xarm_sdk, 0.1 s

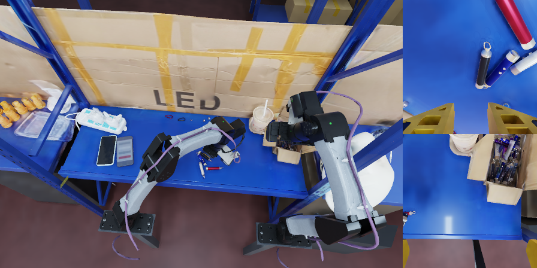R 273 -253 313, 44 1 -90, 0 -100 -1, 93. L 318 -5 87, 23 17 -96, -84 53 -10, 23. Camera -158 23 967, 53 2 -85, 7 -100 2
right.set_servo_cartesian([273.4, -253.2, 313.2, -179.3, -26.3, -0.5])
right.set_gripper_position(850)
left.set_servo_cartesian([318.2, -5.0, 86.5, -173.8, 15.5, -120.6])
left.set_gripper_position(212)

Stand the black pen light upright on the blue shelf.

right.set_servo_cartesian([273.3, -253.2, 313.3, -179.3, -26.3, -0.5])
left.set_servo_cartesian([315.3, 1.9, 70.5, -180.0, 21.1, -126.6])
left.set_gripper_position(206)
